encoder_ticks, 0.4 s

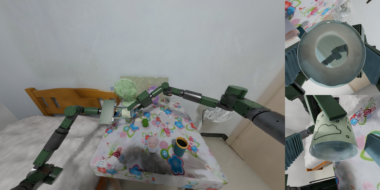R joints -2 81 3 -62 142 64 -9, 565 71 204, -30 81 -50, 60 -25 -76, 86. L joints 44 72 -65 -101 -93 68 -107, 557 114 184, 10 -98 -17, 79 -3 62, 63. Torso joints 543. Base. Camera 132 2 548, 88 -1 -47, -1 -100 0
2029,2969,2086,1347,3664,2772,1943,86,2547,2864,1304,895,987,2819,836,63,543,0,0,2048

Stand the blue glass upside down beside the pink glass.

2018,2991,2079,1344,3654,2741,1951,46,2547,2864,1304,895,987,2819,836,46,543,0,0,2048
